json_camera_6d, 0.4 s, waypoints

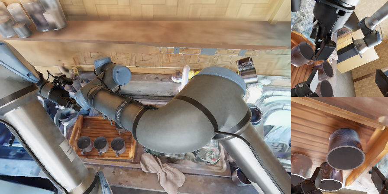R -127 123 869, 18 89 43, 96 -26 12, 79. L -277 58 797, 89 44 -13, -11 -6 -99, 88. Camera 870, -5 -58 -82
{"right": {"position": [-0.127, 0.123, 0.869], "rotation": [-0.217, -0.385, 0.897, 0.959, -0.256, 0.122], "gripper": 0.079}, "left": {"position": [-0.277, 0.058, 0.797], "rotation": [0.443, -0.897, 0.000, -0.113, -0.056, -0.992], "gripper": 0.088}}

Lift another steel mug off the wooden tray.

{"right": {"position": [-0.135, 0.087, 0.916], "rotation": [0.150, -0.619, 0.771, 0.979, -0.017, -0.204], "gripper": 0.079}, "left": {"position": [-0.277, 0.058, 0.797], "rotation": [0.443, -0.897, 0.000, -0.112, -0.056, -0.992], "gripper": 0.087}}
